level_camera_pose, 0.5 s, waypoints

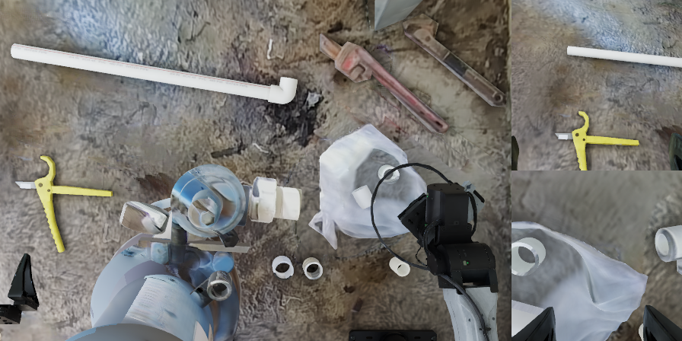R 369 930 -179, 19 97 12, 73 -6 -69, 57. L -386 754 -217, 2 55 84, 100 -2 -1, 98. Camera 1060, 4 99 -10, 100 -4 0
R592733205519597512573494431057 L403689196502555584600498499098

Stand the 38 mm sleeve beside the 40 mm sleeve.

R581736217513598515575500434057
